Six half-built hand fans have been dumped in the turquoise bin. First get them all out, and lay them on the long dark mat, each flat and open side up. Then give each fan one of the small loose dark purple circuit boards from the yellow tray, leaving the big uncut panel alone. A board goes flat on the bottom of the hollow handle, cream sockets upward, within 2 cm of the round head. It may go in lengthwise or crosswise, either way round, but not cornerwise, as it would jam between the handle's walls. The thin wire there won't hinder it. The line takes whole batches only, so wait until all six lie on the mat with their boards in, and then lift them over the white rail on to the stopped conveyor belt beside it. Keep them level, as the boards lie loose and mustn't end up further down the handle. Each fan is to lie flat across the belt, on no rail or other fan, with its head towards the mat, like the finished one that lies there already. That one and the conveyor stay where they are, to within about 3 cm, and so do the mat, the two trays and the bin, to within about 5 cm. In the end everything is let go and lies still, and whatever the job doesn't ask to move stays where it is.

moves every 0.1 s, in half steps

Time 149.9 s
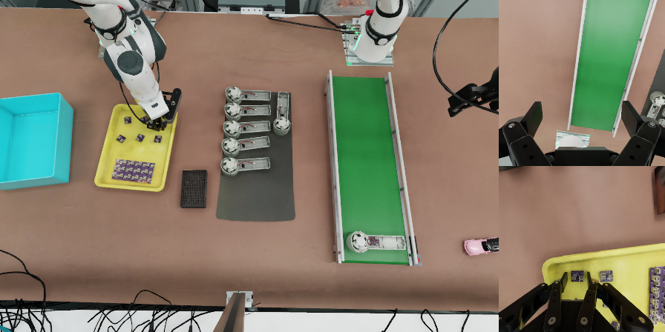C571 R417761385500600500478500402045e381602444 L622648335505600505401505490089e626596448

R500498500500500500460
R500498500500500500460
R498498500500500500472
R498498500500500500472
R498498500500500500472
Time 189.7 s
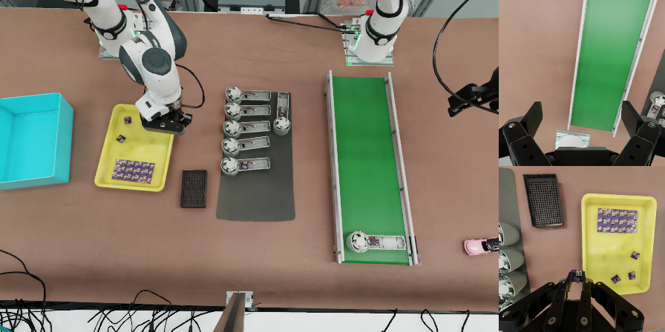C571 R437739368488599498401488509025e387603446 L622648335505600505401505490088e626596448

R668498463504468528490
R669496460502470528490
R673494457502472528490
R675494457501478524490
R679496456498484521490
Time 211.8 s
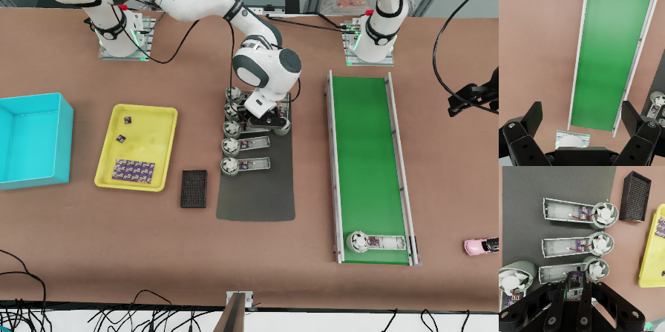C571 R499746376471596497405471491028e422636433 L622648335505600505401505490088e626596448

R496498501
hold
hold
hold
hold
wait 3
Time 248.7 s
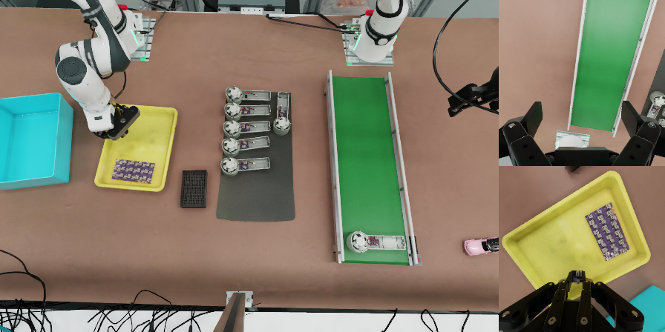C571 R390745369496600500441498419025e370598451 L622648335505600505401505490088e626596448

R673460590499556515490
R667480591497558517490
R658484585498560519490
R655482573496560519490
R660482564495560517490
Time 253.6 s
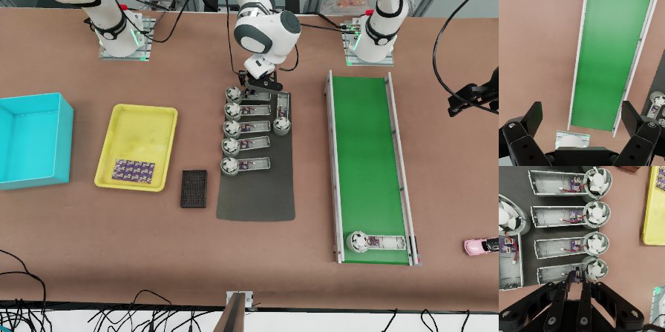C571 R499746411470595501405470504025e418625440 L622648335505600505401505490088e626596448

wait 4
R498506502
R498514502
R498520502
R498526502502498498490
R499532504
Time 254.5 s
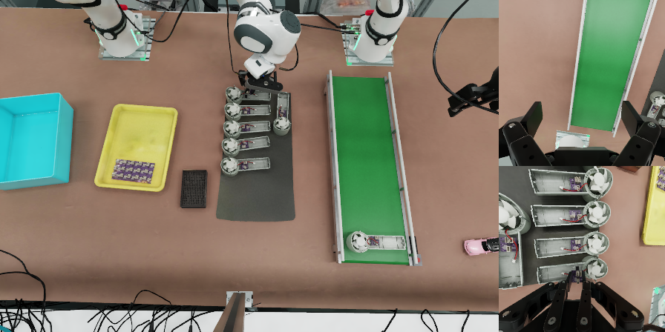C571 R499746412470595501405470503025e418625440 L622648335505600505401505490088e626596448

R501536504
R502538502
R502538500
R502538498
R499536496
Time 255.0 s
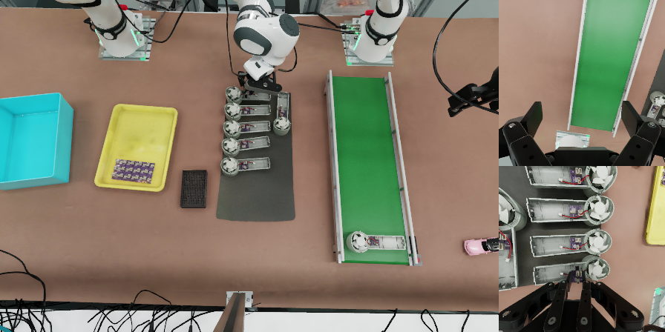C571 R498749413470595502405470502025e418626439 L622648335505600505401505490088e626596448

R497534495
R496534493
R498530492
R500526492
R501522494
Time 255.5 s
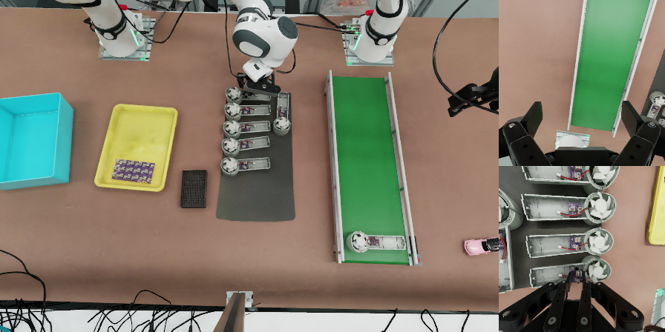C571 R498751413470595502405470502025e419627439 L622648335505600505401505490088e626596448

R503520493
R501518494
R501516494
R501514494
R501514494
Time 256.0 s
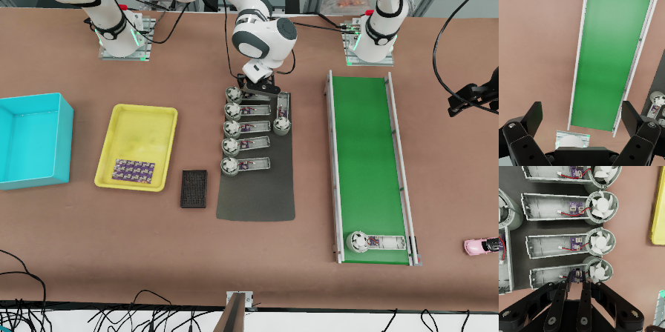C571 R498752413470596502405470502025e419627439 L622648335505600505401505490088e626596448

R501512494
R499508494
R499504496
R501500496
R501498496
R501498496
R501498496
R501498496
R501498496
R501498496
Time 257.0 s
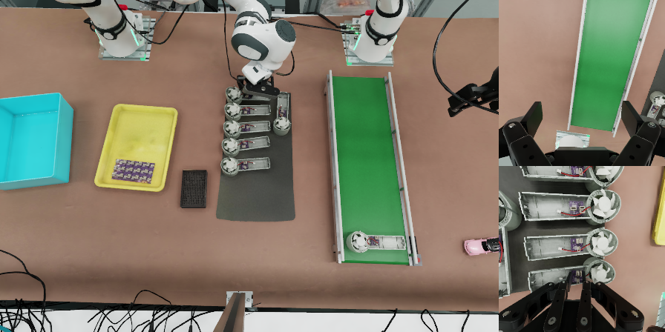C571 R498754412471596502404471503025e419627438 L622648335505600505401505490088e626596448

hold
hold
hold
hold
hold
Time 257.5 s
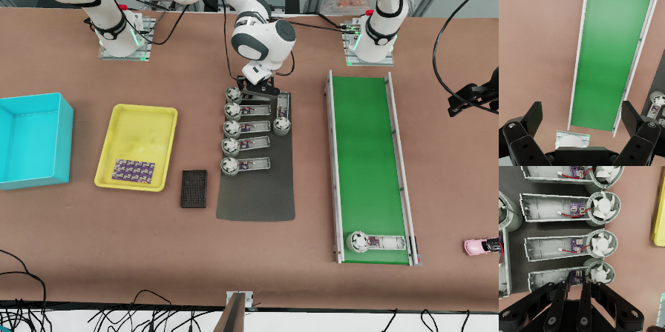C571 R498754412471596501404471502025e419627438 L622648335505600505401505490088e626596448

R500498502500500500514
hold
hold
R500498502500500500496
R500498502500500500490
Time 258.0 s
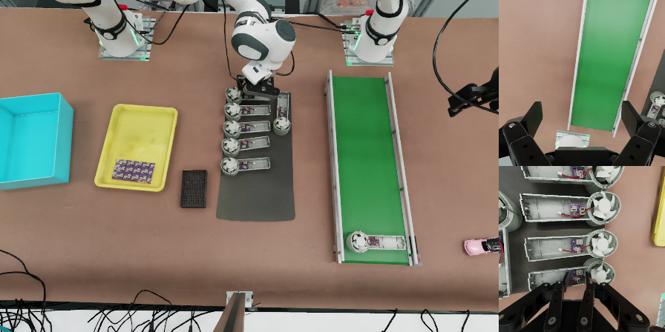C571 R498754412471596501404471502038e419627438 L622648335505600505401505490088e626596448

R500498502500500500491
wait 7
R500484498
R500470498
R500434500 L485512509
R496404501 L471522518
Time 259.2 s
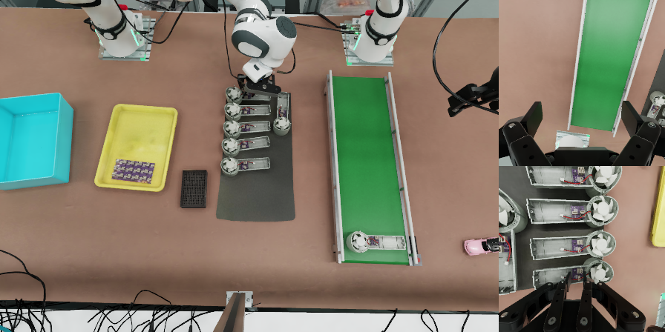C571 R499752412472596501404472502029e418626439 L622648335505600505401505490088e626596448

R476372493505488493500 L440546538500504500500
R456352484511474482500 L414566558498504502500
R423374471514452467500 L389582577496506503500
R391402463515436454500 L378592594495506503500
R369434459510426447500 L374596603495504505500
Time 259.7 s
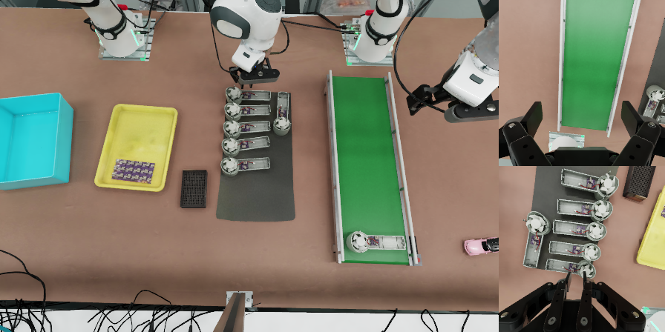C571 R495728404490599499403490477029e402610445 L605661343506600505400506495088e624595455

R362454462504426446500 L376598606495504507500
R385472478498446462500 L416570580497502507500
R401472483493450465500 L417570576497502505500
R432476495492462471500 L449544549497498505500
R441472489493458467500 L426556558495500507500
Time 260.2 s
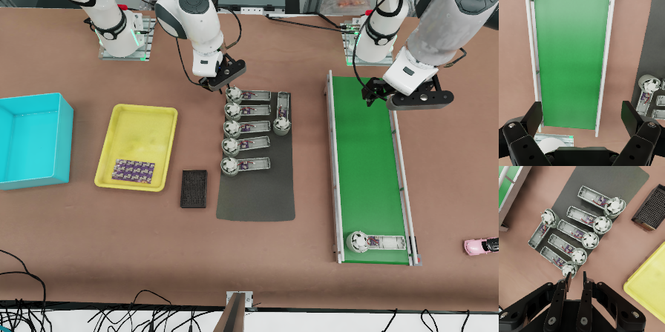C571 R477722397515599500419512443029e384598458 L588674356505600504400505499088e623593465

R446474484492464471500 L443538544497498507500
R440468475489460467500 L422554558497500507469
R444470472486466470500 L444538546497498505469
R436466468483462467500 L424554558495500505471
R441466471482466469500 L444538546497500505487
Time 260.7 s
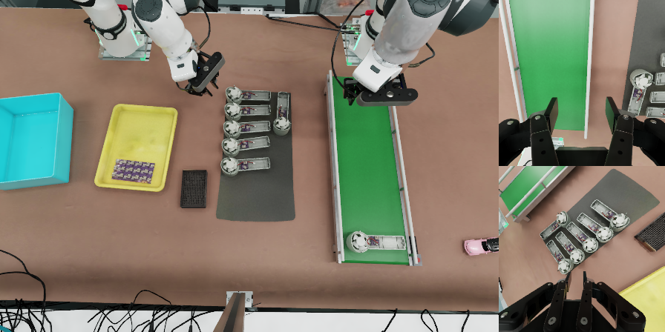C571 R468718393533594501439522424029e378595467 L576684363504600503400504502057e622593467

R435464468479462465500 L424552560497500507500
R444464472480468469500 L444536548497498507500
R439462469477464464500 L426550558497500507500
R451464477479468467500 L446536545497498505500
R446458476474462462500 L426550558497500507500
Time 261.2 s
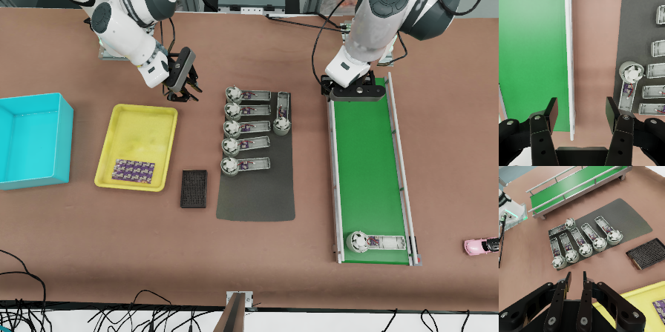C571 R457714386550586499463520409029e373593473 L565693371504600503400503504058e621593469

R460462485478470470500 L443536544497498507500
R453456479472464463500 L423552556497500507500
R469460488480474469500 L445540542
R467458486475472466500 L423556554499500504500
R462456481472472463500 L405572564499502506500
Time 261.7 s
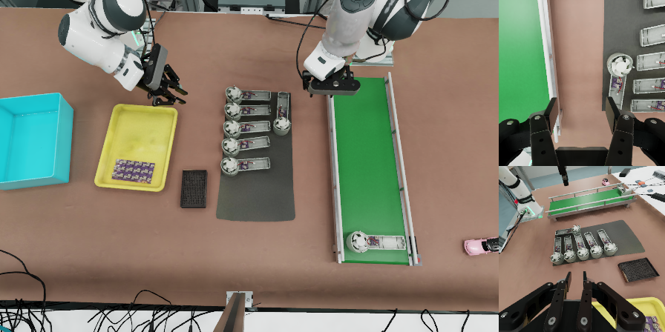C571 R447710381564577499485510402029e369593474 L554701380503600500400503507058e619593469

R468458484473474467500 L384592572501502506500
R470462483478480470500 L373608578501502506500
R486468491486490478500 L393624566
R499474496491496484500 L414634548503500504500
R506476499495500487500 L449640522
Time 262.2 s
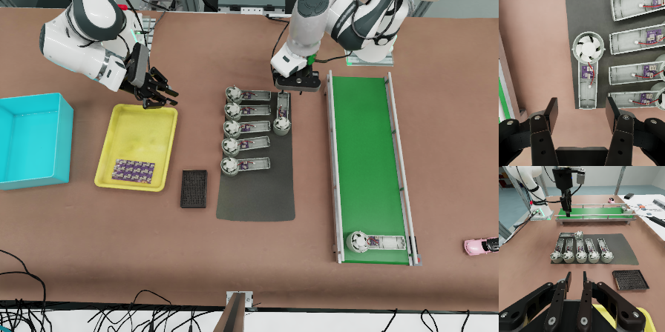C571 R442707379572570499497502400029e367593474 L536717393500600500400500509058e614595463

R508478500496500489500 L474642505
R506478501498500488500 L487632496
R506478501498502490500 L491620496
R506480499498502490500 L493592495
R506480499496502491500 L495568493
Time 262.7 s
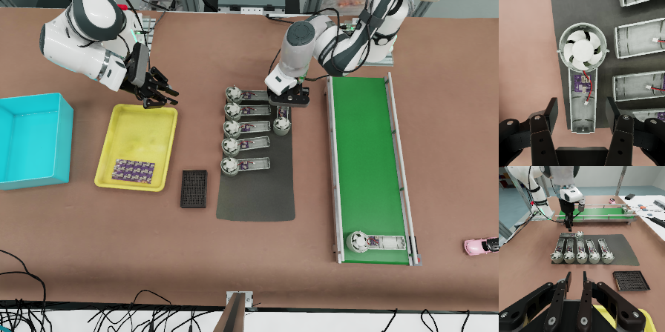C571 R442707379572569499498502400029e367593474 L533742394500600502400500510058e607600447

R506480499496502491500 L496540493
R506480499496502491500 L496518493
R506480499496502491500 L496506493
R506480499496502491500 L495502493
R504482499498502490500 L495502493
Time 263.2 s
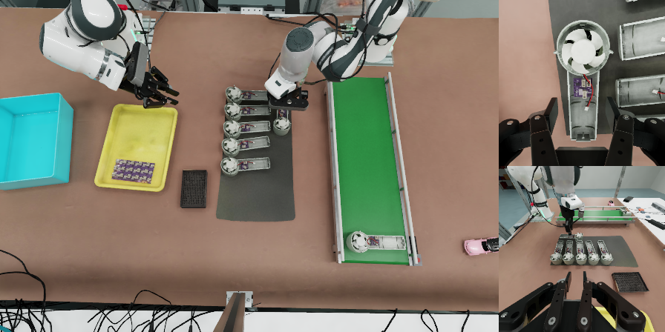C571 R443706379573568498497500400029e367593474 L533745394500600502400499509058e605601444

R502486502499502494500 L496502491
R498492502 L496502491
R500496502 L496502491
L496502491
L496502491
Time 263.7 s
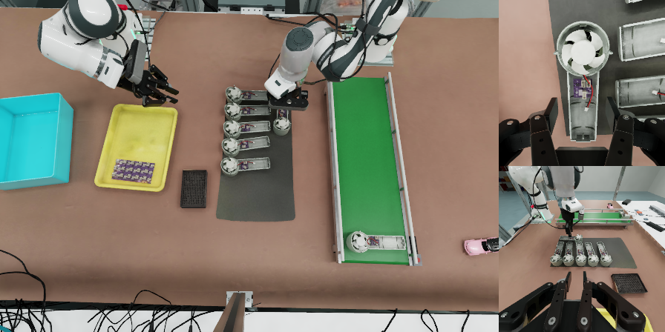C571 R443705379574567497497500400029e366593476 L533745394500600502400500509058e605601444

L496502493
L497502496
L498502498
hold
hold
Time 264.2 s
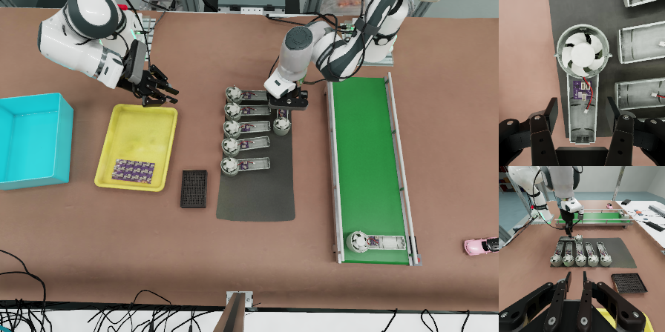C571 R443705379575567497496500400029e366593476 L533745394500600500400500509058e605601444

hold
hold
hold
hold
hold
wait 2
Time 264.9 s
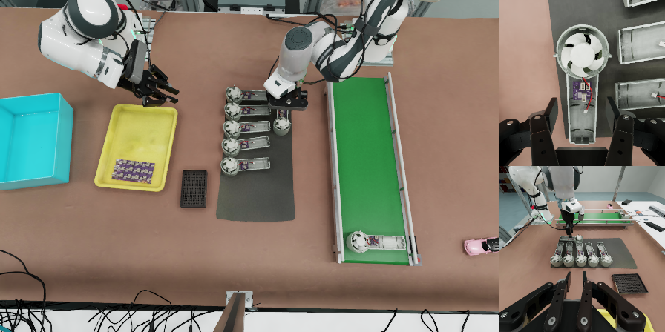C571 R443704379575566497496500400029e366593476 L532745393500600500400500509058e605602443

hold
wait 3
L500520498
L497540496
L498560498
L496572503
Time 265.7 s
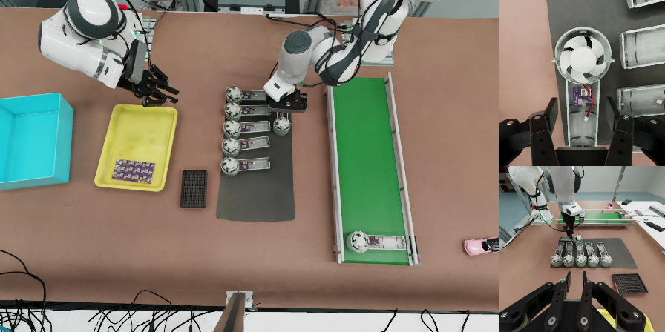C571 R443704379575566497496500400029e366593476 L533750393500600500400500509058e603603441

L496564503
L496548501
L496526499
L496508499
L498496498498502500460
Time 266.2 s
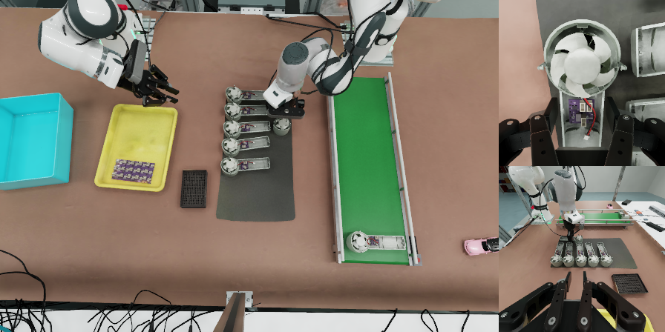C571 R443704379575566497496500400029e366593476 L532758393500600501400500509057e600608435

L498492498498502500460
L500492500498500500460
L502494500498500500460
L502494500498500500460
L502494500498500500460
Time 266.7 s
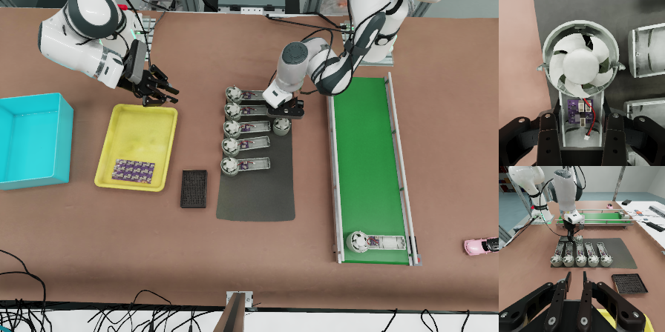C571 R443704379575566497496500400029e366593476 L532758393500600500400499509043e600607435

L502494502
L502494502
L502494502
L502494502
L504494501
L504494501
L504494501
L504494501
L504494501
L504494501
L504494501
L504494501
L504494501
L504494501
L505496503
L505496503
L505498503
hold
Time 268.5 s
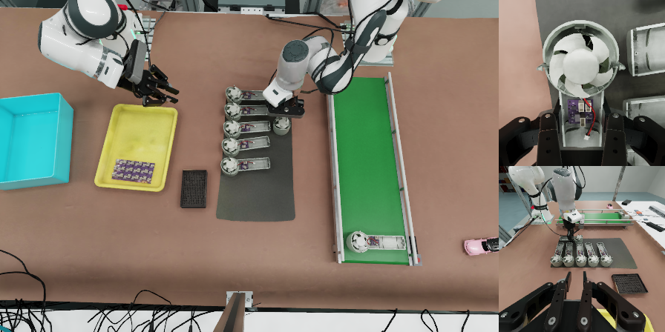C571 R443704379575566497496500400029e366593476 L532757393499600500400499509043e600607436

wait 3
L500486500
L500470500
L500434500
L503402504
L522370510
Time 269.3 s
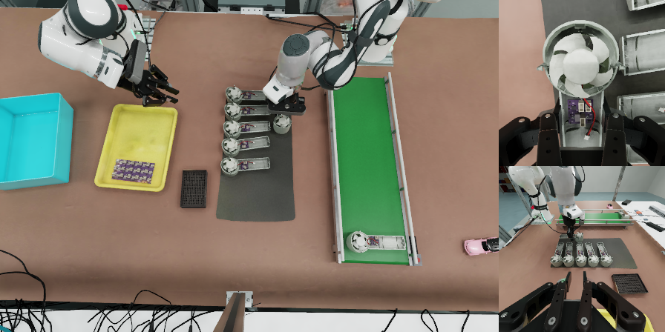C571 R443704379575566497496500400029e366593476 L532750392500600498400500508043e603604441

L542348514
L583350518506514501490
L615358522504526501490
L624402526504554501490
L618442530504574501490
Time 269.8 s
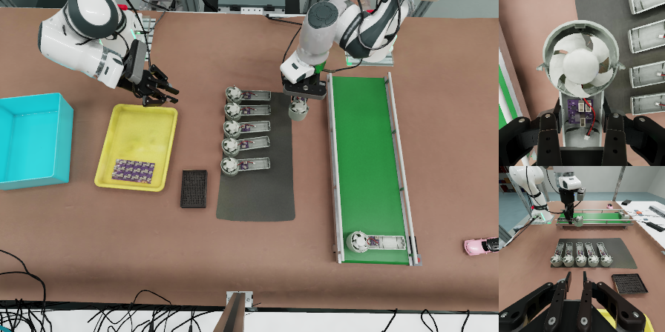C571 R443704379575566497496500400029e366593476 L546725392501600498403501524043e615595463

L602474533504590501490
L590494531506596501490
L581500529508598500490
L575498528509600502490
L571494527507602505490
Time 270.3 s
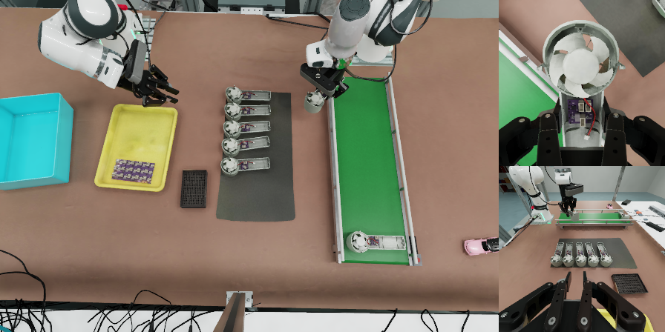C571 R443704379575566497496500400029e366593476 L566724394502600498434503575043e623593477

L571490527507602505490
L574488526505602505490
L578486525503602504490
L610490519503590504490
L639492513500576502490
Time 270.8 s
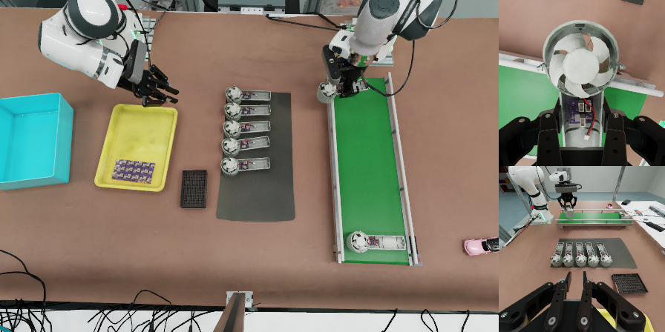C571 R443705379575566497496500400029e366593476 L582724397501600500488500599043e632594485

L646510508500550502490
L640526505500530500490
L596550501500516500490
L556568497498510500490
L525568493500508500490
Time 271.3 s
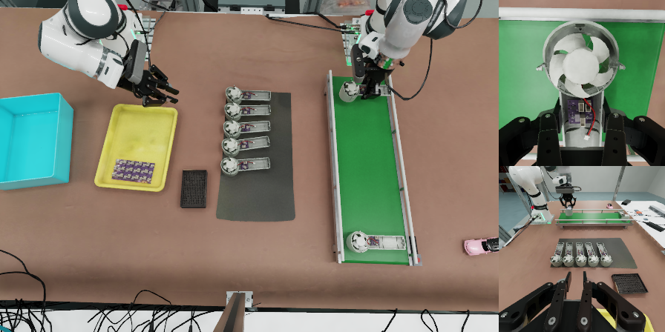C571 R443705379575566497496500400029e366593476 L602731399499600499503501600043e637596490

L512568489502508498490
L509558484504506497490
L508548480504506497490
L508534480504506497490
L509522482504506497490
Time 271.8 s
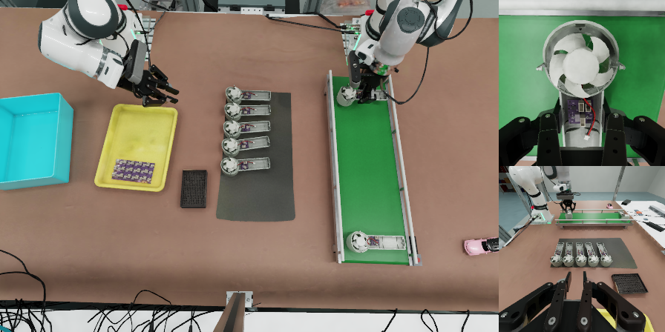C571 R443705379575566497496500400029e366593476 L602739400499600499503501600043e634594482

L507512482504506497490
L506506480502506498490
L506504478
L506504478
L506504480
L506504480
L506504480
L506504480
L506504480
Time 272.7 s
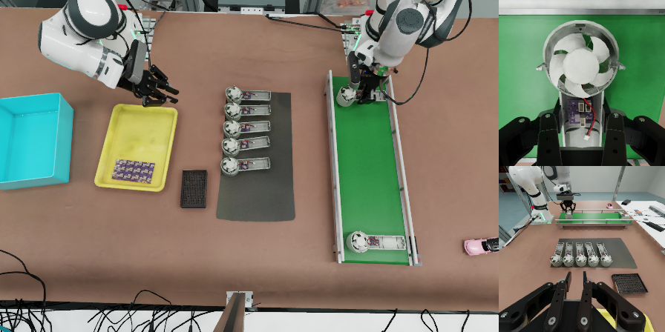C571 R443705379575566497496500400029e366593476 L602740400499600499504501600043e633594481

L506504480
L507506484
L504506489
L501504496
hold
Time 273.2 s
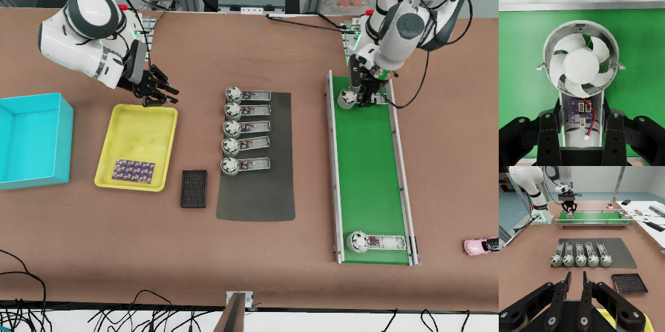C571 R443705379575566497496500400029e366593476 L603741397500600500506500600043e632593478

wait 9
L500504502
L500510502
L500514502
L501520504
L503520504502498500529
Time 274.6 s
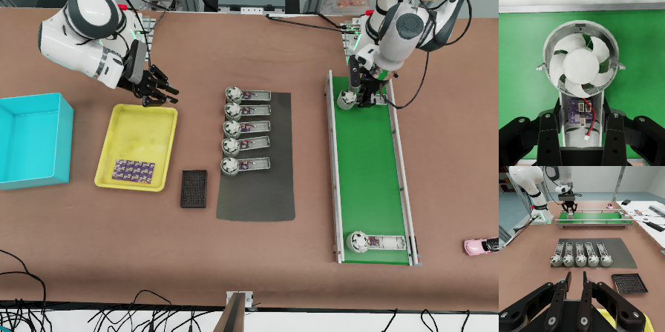C571 R443705379575566497496500400029e366593476 L602741397500600499506501600043e631593477

L503518505502498500529
L503516504502498500529
L503512504502498500521
L503512504502498500510
L503512504
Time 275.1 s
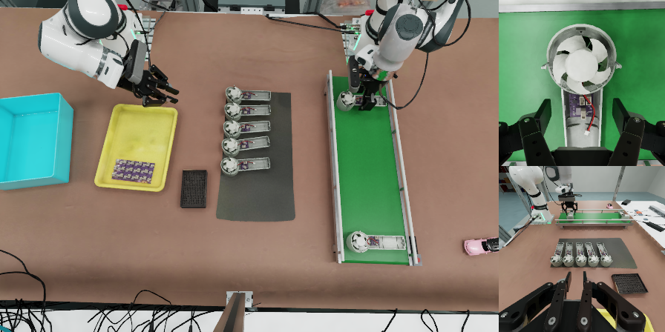C571 R443705379575566497496500400029e366593476 L602742397500600500506500600072e631593477

L503492504
L503472504
L501426504
L501384504
L459374510
L416382521
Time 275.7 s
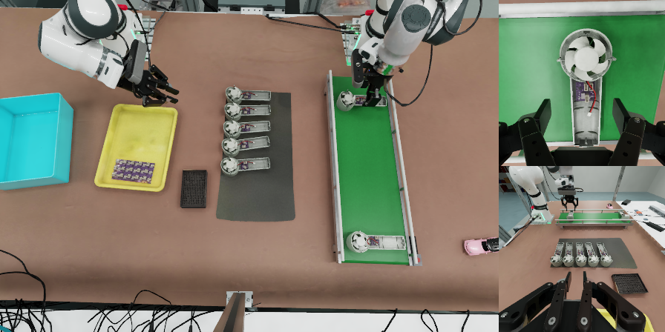C571 R443705379575566497496500400029e366593476 L601729395502600501507499600072e635594485

L368430532
L331476544501496504500
L315512545505494503500
L311530542509494502500
L307540532511492504486
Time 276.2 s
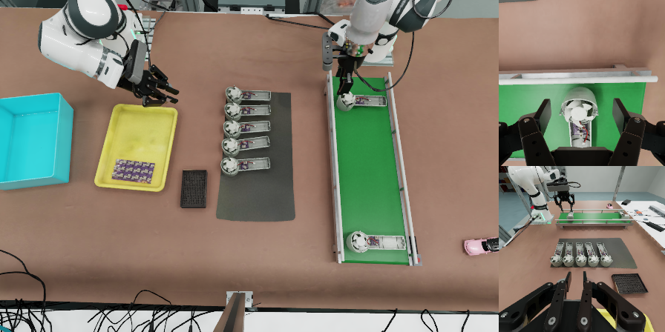C571 R443705379575566497496500400029e366593476 L578722401502600495508505600072e635595489

L304546529513492504486
L302548527513492504487
L300548530513492504500
L300548530513492504500
L302546529511492502500
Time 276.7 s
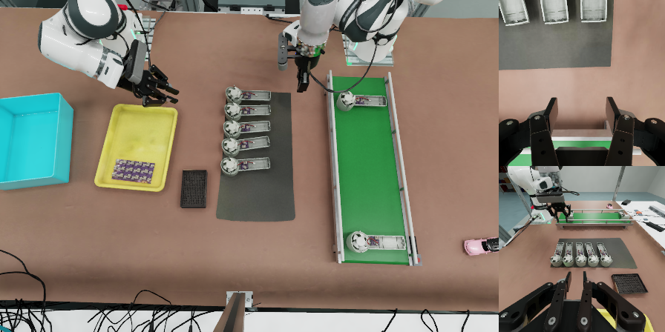C571 R443704379575566497496500400029e366593476 L542727406500600497507503600058e618594470

L305548526508492500500
L309548526506494499500
L317556524508494498500
L327564524508494498500
L362576521507494496500
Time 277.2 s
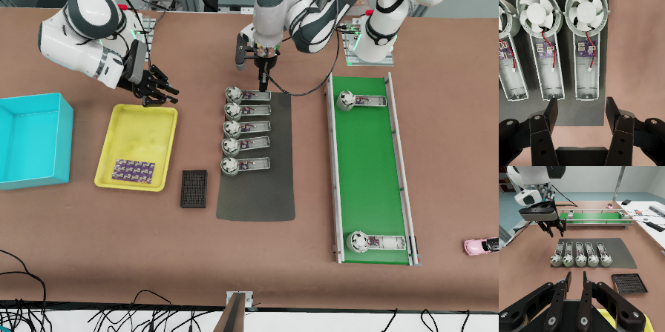C571 R443704379575566497496500400029e366593476 L512732410498600498506503600058e602599454

L391586518507494495500
L431580514505494495500
L457570509505494495500
L478548502503494495500
L486528501
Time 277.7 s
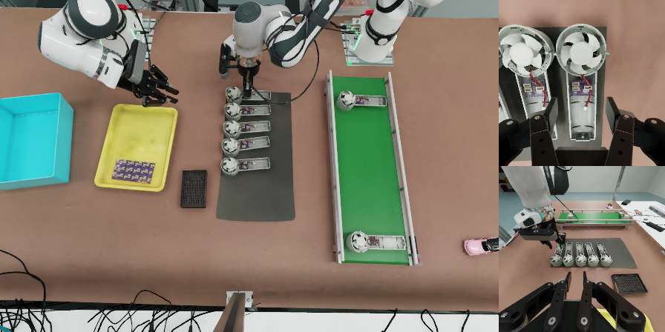C571 R443704379575566497496500400029e366593476 L499743412500600501506499600058e591608444

L490516502
L493512504
L493512505
L495514507
L495514507
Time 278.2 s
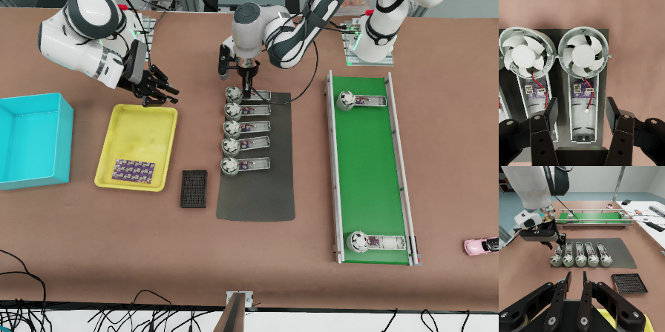C571 R443704379575566497496500400029e366593476 L498744411500600501505499600058e590608443

L497514505
L497514505
L496512503
L497512505
L496510503
